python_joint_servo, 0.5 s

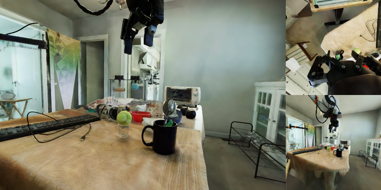R joints -4 -13 -1 -127 -3 108 2, 454 -50 314, -10 -3 -99, 10 99 -4, 88. Camera 244 -309 233, 67 74 -9, 74 -67 4
arm.servo_j([-0.068, -0.225, -0.017, -2.212, -0.055, 1.892, 0.029])
arm.gripper.move(0.088)

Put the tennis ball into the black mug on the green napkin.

arm.servo_j([-0.020, -0.145, 0.039, -2.246, -0.022, 2.044, 0.115])
